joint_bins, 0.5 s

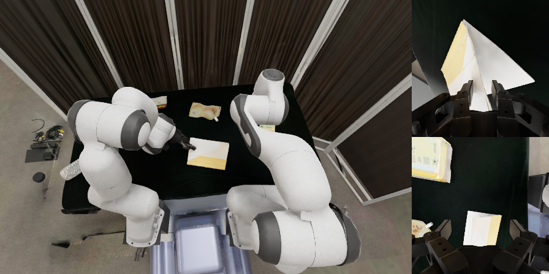R joints 1 -40 -1 -154 1 113 45, 331 -246 305, -1 2 -100, -100 0 1, 85. L joints -12 9 -4 -152 -77 136 -113, 347 33 69, -10 -68 -72, 82 36 -45, 28. Camera -175 -42 1151, 47 0 -88, 2 -100 1

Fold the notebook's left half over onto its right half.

128 128 128 128 128 128 128 255 129 136 129 133 127 127 106 85
